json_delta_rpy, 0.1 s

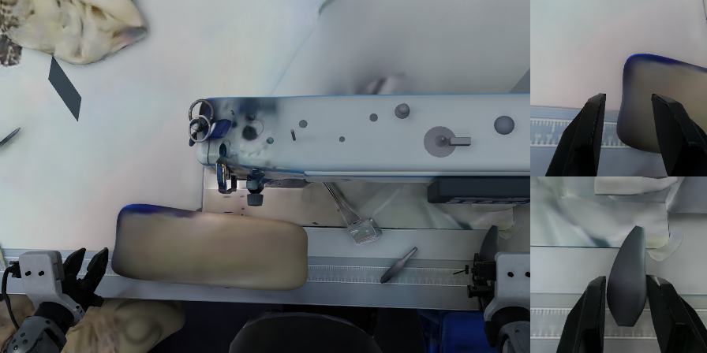R 168 -230 40, 70 3 -71, 4 -100 -1, 27. L 145 342 65, 75 -11 -65, 4 -98 21, 33. Camera 152 3 861, 15 11 -98, 5 -99 -10

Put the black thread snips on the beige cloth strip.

{"right": {"position": {"x": -0.3, "y": 4.6, "z": -0.1}, "rotation": {"roll": 0.4, "pitch": 0.0, "yaw": 3.9}, "grip": 0.25}, "left": {"grip": 0.41}}
